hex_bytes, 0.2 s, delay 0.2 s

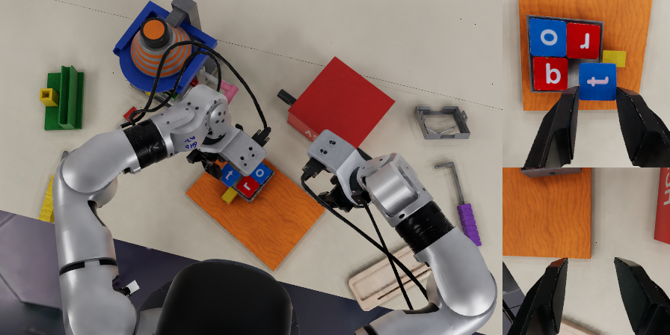R 126 825 160, -35 94 7, 65 18 74, 39. L -45 848 202, 16 93 -34, -61 -18 -77, 29. Camera 911, 0 97 23, 100 0 0

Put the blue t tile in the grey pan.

8008008008008008008718028098027F9809800C78
